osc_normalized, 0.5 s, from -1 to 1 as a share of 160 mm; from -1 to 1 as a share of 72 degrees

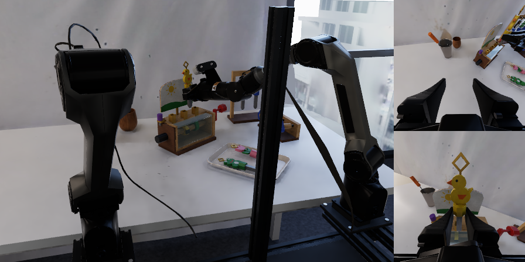R 486 15 208, 84 50 -21, 52 -86 2, 24. L 298 285 238, 75 -16 -65, -20 -98 1, 60. Camera -578 232 528, 90 -20 -40, -22 -98 0

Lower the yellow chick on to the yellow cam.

[0.033, 0.030, -0.118, 0.017, -0.020, 0.000, 1.00, 0.000, 0.000, 0.000, 0.000, 0.000, 0.000, -0.21]
